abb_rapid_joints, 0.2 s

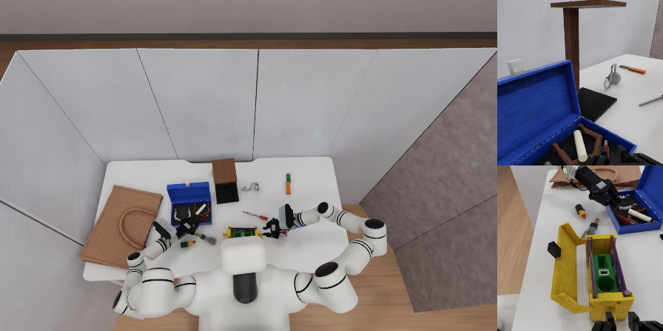R joints 39 74 25 74 -43 39 -95, 282 -100 91, 1 67 -74, 100 -5 -3, 22. L joints 2 -102 -76 -52 46 -49 123, 350 215 59, 67 -60 -44, -67 -74 0, 18. Camera -106 12 1395, 49 -3 -87, -3 -100 2
T_ROB_R: MoveAbsJ [39.0,74.5,25.1,73.9,-42.9,38.6,-95.2], vmax, fine, tool0;
T_ROB_R: g_MoveTo 21.5;
T_ROB_L: MoveAbsJ [2.0,-102.0,-75.5,-51.8,46.4,-49.4,123.3], vmax, fine, tool0;
T_ROB_L: g_MoveTo 18.0;

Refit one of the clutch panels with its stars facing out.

T_ROB_R: MoveAbsJ [50.4,71.7,16.4,83.1,-47.8,28.0,-79.5], vmax, fine, tool0;
T_ROB_R: g_MoveTo 21.7;
T_ROB_L: MoveAbsJ [2.8,-97.7,-73.1,-56.5,48.4,-49.8,119.7], vmax, fine, tool0;
T_ROB_L: g_MoveTo 17.7;
